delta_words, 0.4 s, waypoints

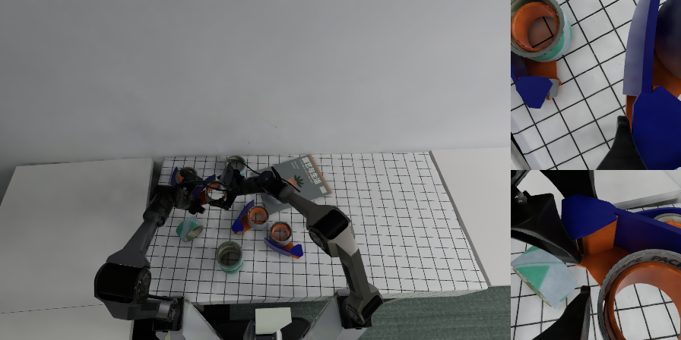R -140 913 473, -83 53 16, 20 1 98, 97. L -221 910 429, 9 93 36, 86 11 -49, 43. Camera 1066, 0 85 52, 100 0 0

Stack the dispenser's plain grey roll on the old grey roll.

R left 1 down 8 near 1 tipnear 1 close 54 L tipaway 0 close 43
